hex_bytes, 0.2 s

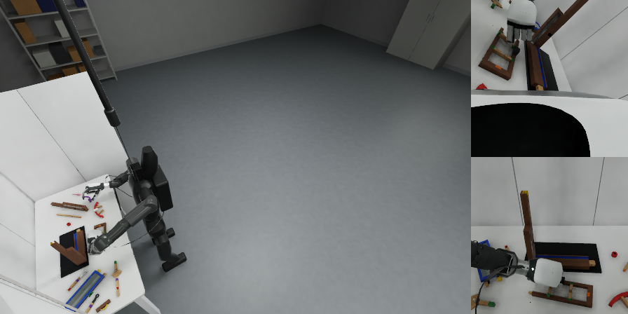R -1160 1528 1025, -3 27 -96, -68 -71 -18, 44, tips -61 120 175, -55 187 167, -41 122 106, -58 127 97, -85 124 93. L -1031 1676 738, -38 91 -14, -32 1 95, 8, tips -6 139 181, -6 167 177, 5 124 115, 24 130 113, 45 130 116. Camera 1692, 0 72 70, 100 0 0

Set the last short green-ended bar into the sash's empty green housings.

8008008008008008007978008008008008008008008008008008008008008008008057FD8077E583383CFFF800800800800800800800800800800800800800800800
